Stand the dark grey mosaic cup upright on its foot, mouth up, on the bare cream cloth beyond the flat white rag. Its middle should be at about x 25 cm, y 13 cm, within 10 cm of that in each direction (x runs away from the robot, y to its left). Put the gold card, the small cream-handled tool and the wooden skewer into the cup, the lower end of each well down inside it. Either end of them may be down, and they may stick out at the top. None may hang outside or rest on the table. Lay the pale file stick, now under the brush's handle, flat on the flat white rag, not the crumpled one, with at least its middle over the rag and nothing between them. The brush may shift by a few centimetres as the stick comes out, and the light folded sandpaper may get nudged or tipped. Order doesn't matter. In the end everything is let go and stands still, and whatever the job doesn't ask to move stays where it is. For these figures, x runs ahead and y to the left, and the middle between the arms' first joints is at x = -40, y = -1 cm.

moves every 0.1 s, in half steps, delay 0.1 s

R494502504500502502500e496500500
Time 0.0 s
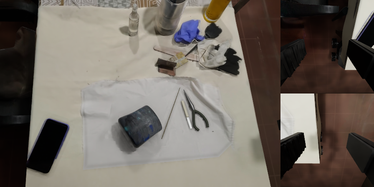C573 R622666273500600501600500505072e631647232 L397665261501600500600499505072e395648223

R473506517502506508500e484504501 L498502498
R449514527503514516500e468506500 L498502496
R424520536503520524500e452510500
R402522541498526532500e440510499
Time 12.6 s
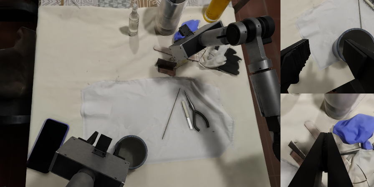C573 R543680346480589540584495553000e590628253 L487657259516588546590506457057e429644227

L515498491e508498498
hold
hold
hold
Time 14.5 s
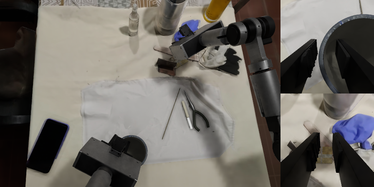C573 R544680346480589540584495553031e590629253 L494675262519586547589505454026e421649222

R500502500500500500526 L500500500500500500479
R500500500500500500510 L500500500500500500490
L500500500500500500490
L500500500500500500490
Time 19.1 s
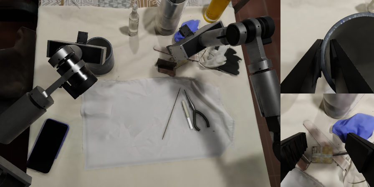C573 R544680346480589540584495553066e590629253 L466677337501587550599506488011e421628246

L500500500500500500540
L500500500500500500540
L500500500500500500527
L500500500500500500506
hold
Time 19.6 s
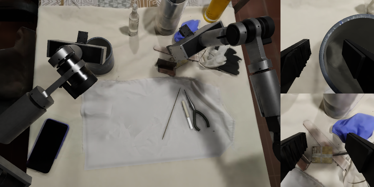C573 R544680346480589540584495553066e590629253 L466676337501587550599506488055e421628246

hold
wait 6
L498472492e496496504
L497418478e491486512
L497408474e491484514
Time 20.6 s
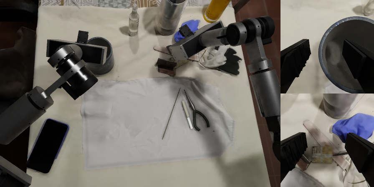C573 R544680346480589540584495553066e590629253 L467671335501587550599506488056e421627247

L501454488e496492506
L502490500
hold
hold
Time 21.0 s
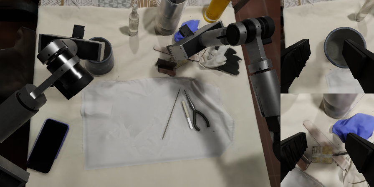C573 R544680346480589540584495553066e590629253 L466662333501586551599506488056e420625248

hold
L498498500500498498500e500500500
L494492500497490490500e500498502
L490484499493478480500e500494504
L486474501489468471500e500492508
L484466499484462465500e501488510
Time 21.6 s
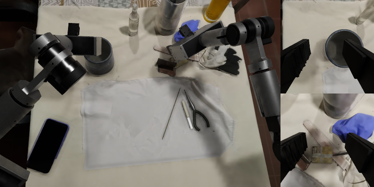C573 R544680346480589540584495553066e590629253 L465660333505588547600495500056e420625249

L484458497480456457500e501486512
L488454493477450451500e501488510
L491452487473448447500e501486512
L495448484467448444500e503486512
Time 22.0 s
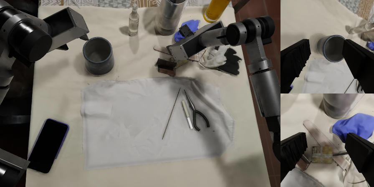C573 R544680346480589540584495553066e590629253 L462652331520591537587466537056e421622251

L499446480463450442500e505484512
L507440478461452440500e507484512
L509436474457456442500e509484513
L514434471455462444500e509482513
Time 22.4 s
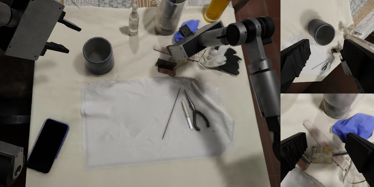C573 R544680346480589540584495553066e590629253 L462640326548585523546454576056e422619253

L516432469453468443500e511484511
L516434469453474445500e514484509
L514434469454480452500e514486509
L512436471458486456500e514484507
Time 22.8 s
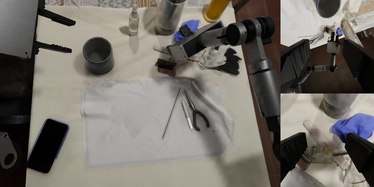C573 R544680346480589540584495553066e590629253 L465626319575565509511475596056e424616255

L509442472464490462500e514488507
L507450476470494468500e512490505
L505460480473496475500e510490505
L503472486481498481500e508494502
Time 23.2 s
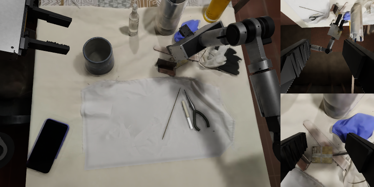C573 R544680346480589540584495553066e590629253 L467614313590545499501500600056e427613257

L502482492491500489500e504496500
L500494496e502500500
L500500500
hold
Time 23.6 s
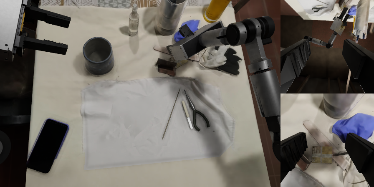C573 R544680346480589540584495553066e590629253 L468611311592538497501507600056e427612257

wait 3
R500518500e500504496
R500556498e503514490
R502564496e505516488
R502532496e502508494
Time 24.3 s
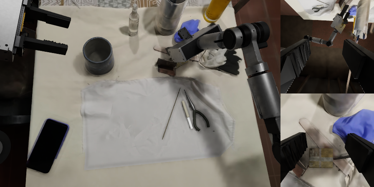C573 R544685347480589541585495553066e591630252 L468611311592538496501507600056e427612257

R502508498
hold
hold
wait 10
R499504490e498508492
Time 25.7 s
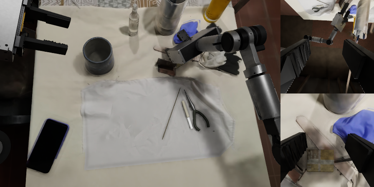C573 R544688347479589541584495553066e591631251 L468611311592538497501507600056e427612257

R495506476e499520482
R495506474e501522480
R499504486e501512490
R500502496
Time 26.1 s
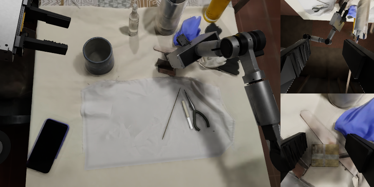C573 R543689343480589541584495553066e591633249 L468611311592538497501507600056e427612257

hold
hold
hold
R500492504
